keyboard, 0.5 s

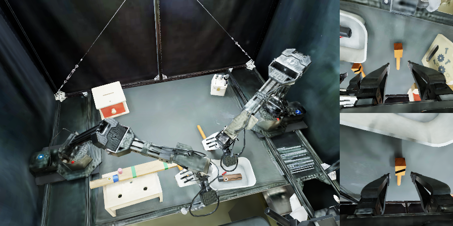R 187 852 480, -12 95 31, -94 0 -35, 45. L 72 808 318, -12 97 23, -90 -1 -43, 41. Camera 905, -1 79 61, 100 1 0

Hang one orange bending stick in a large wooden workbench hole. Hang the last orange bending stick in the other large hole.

R> x1 L> a3 f26 w3
